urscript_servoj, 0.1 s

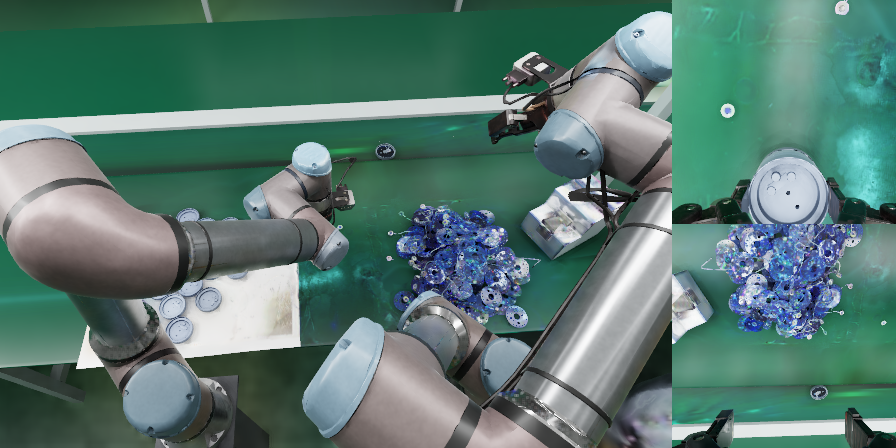R joints 45 -126 111 -93 -70 -40, 377 -357 410, 46 4 -88, -1 100 4, 88. L joints 39 -79 122 -134 -90 -146, 397 27 50, 0 0 -100, -99 -11 0, 63. Camera -156 14 945, 56 -3 -83, -6 -100 0
servoj([0.7936, -2.1934, 1.9320, -1.6298, -1.2153, -0.7060]) # right
rq_move(0) # right
servoj([0.6802, -1.3818, 2.1367, -2.3304, -1.5789, -2.5533]) # left
rq_move(70) # left

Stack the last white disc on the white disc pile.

servoj([0.6810, -1.3825, 2.1375, -2.3305, -1.5789, -2.5527]) # left
rq_move(27) # left
